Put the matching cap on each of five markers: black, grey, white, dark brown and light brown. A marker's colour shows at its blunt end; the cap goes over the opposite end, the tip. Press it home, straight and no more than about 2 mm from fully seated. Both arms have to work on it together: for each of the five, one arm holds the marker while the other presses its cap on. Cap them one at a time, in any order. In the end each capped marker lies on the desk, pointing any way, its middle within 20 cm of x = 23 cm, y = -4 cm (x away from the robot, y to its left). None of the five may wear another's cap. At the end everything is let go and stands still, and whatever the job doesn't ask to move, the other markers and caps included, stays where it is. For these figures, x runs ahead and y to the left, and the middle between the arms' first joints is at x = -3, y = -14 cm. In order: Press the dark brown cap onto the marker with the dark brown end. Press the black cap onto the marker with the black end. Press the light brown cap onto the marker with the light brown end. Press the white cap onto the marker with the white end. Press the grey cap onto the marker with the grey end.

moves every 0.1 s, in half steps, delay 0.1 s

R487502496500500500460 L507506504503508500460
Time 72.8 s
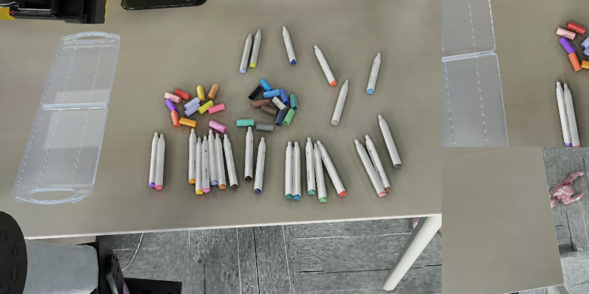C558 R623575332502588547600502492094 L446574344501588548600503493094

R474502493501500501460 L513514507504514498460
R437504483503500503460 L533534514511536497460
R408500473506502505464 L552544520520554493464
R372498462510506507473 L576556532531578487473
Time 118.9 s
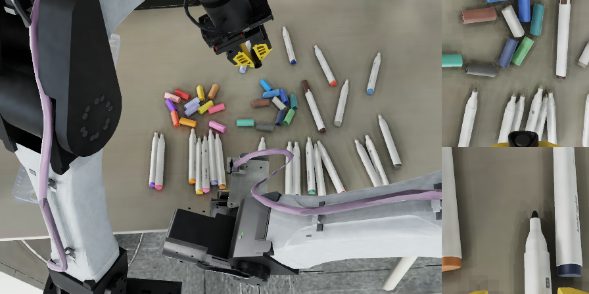C558 R504646317501566575600505494029 L509611360536593505591463517010

R511528500497500492500
R511526500497500492500
R508518500498500493500
R506508500
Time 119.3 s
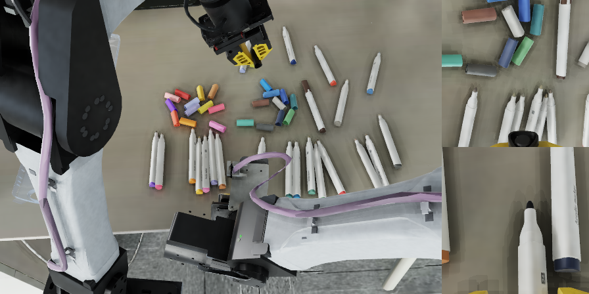C558 R505649316503567574600502494029 L509611360536593505591463517010

R503502500
R503502500
hold
hold
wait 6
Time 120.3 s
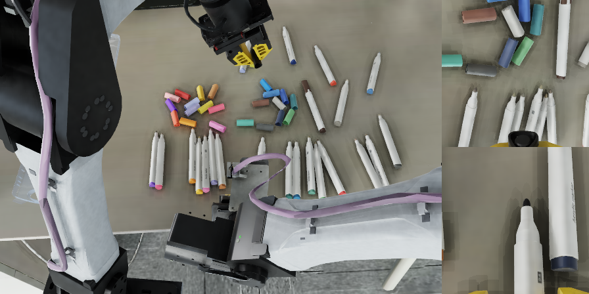C558 R505649317504567574600501494029 L509611360536593505591463517010

hold
R503502500500500500470
R506500500500500500470
R503500500500500500487
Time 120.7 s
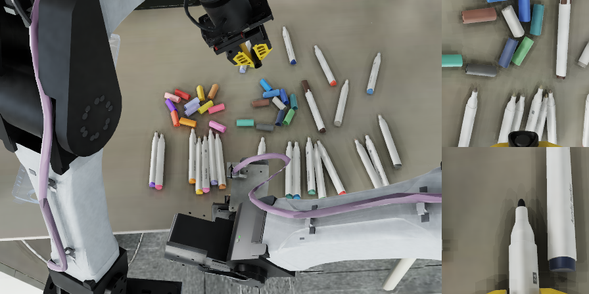C558 R505649317504566575600501494011 L509611360536593505591463517010

R503500500500500500490 L501500499500498497490
R503486497499500501490 L506504497501494496490
R504472496500500500490 L508510497501490493490
R502440491 L514518491501482487491
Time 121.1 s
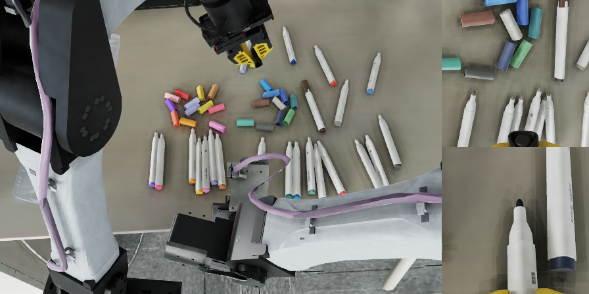C558 R506649316505567574600499494011 L509614360537593506591463519010

R502408489 L522514488503476481490
R497384489500500506490 L531506487507470477490
R488366486502500513490 L536496493513466474490
R496376496502492521490 L545494495516466471490
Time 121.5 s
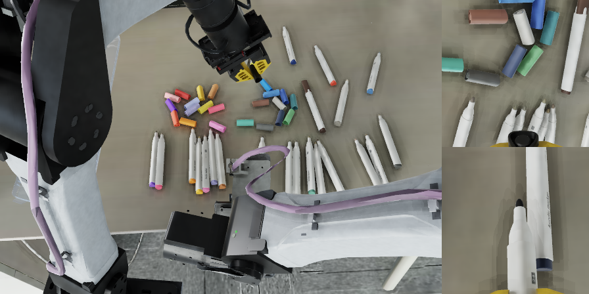C558 R508642315509568573600493494011 L510619358540591510586459530010

R507398504504486522490 L545498498517464470490
R531428523504472528490 L543500501519464471490
R537446539503460535490 L541500505519462471490
R545448560502446545490 L540496507520462472490
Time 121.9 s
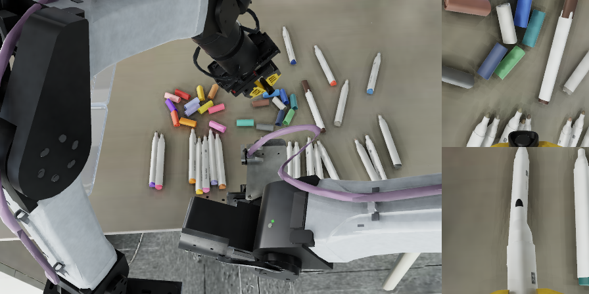C558 R517636316500570572600496503011 L515624355546586520576449541010

R531436572502436557490 L540494510523460472490
R516424574503426562490 L539494508523460472490
R506418571506418565490 L537492510524460473490
R504418566506412562490 L534488510523464475490
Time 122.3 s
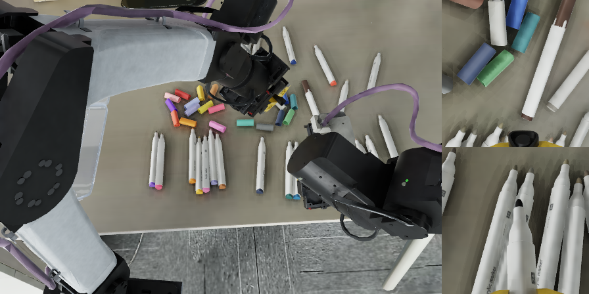C558 R536637329469575559595518527011 L521630353548580535563440550010

R510420558505408559490 L533482508522468476490
R500420541507412552490 L530474506519474479490
R494422527509418546490 L528470499516480482490
R479428505514432538490 L522470496514486485490
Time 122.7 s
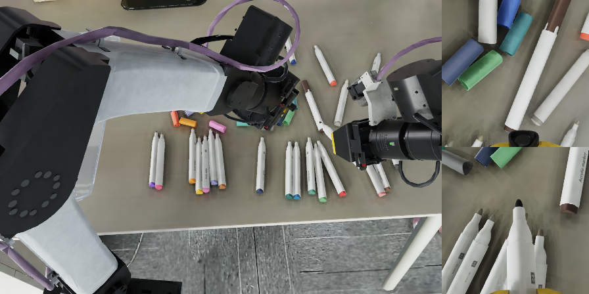C558 R545635338442570541579538548011 L525631353549575544554434552010

R470432500515448530490 L515472495509490490490
R467442497517462523490 L507476498508494491490
R470448500516476518490 L504478498508496494490
R475450507516484515490 L503478497508496494490
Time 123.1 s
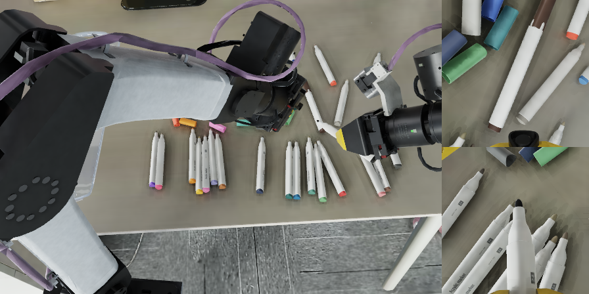C558 R543633336431566530568544559011 L526630353549574547552432553010

R479450511518490513490 L503480494505498494490
R481450515518490513490 L503480494505498494490
R481452515518492513490 L504482496504498496490
R482454516516494512490 L503490497
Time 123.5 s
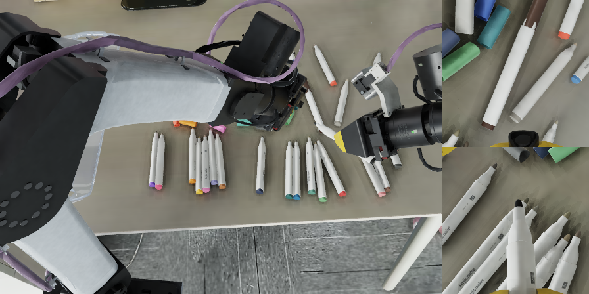C558 R542632336429565529566544561011 L526628352550572549550430552010

R488462513513496509490
R493470510510498507490
R497480506507500504490
R500488503
